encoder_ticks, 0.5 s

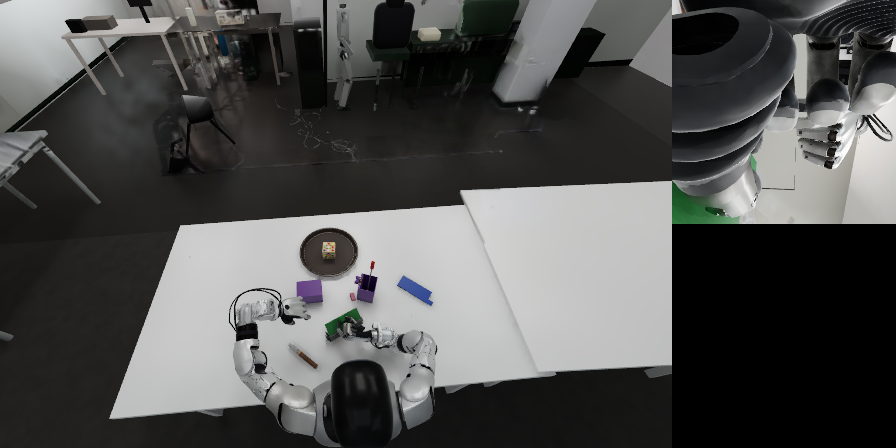R joints -53 -34 128 27 -96 78 -29, 291 12 82, 88 48 4, 48 -87 -10, 19, tips -5 -85 129, -7 -116 130, 4 -79 86, 19 -84 84, 33 -87 74. L joints -49 56 -29 38 36 -83 -24, 285 167 121, -1 -1 -100, 26 -97 1, 33, tips -13 74 136, -14 120 135, -1 79 85, 14 83 83, 28 83 77. Camera -73 42 1062, 64 -2 -77, -6 -100 -2
1449,1665,3502,2353,961,2934,1722,19,-5,-85,129,-7,-116,130,4,-79,86,19,-84,84,33,-87,74,1493,2689,1716,2485,2454,1105,1775,33,-13,74,136,-14,120,135,-1,79,85,14,83,83,28,83,77

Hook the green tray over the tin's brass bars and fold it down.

1491,1660,3470,2387,1025,2952,1558,2,-5,-84,129,-7,-116,130,4,-79,86,19,-84,84,33,-87,74,1493,2689,1716,2485,2454,1105,1775,35,-13,74,135,-14,120,134,-1,79,85,14,83,83,28,83,77
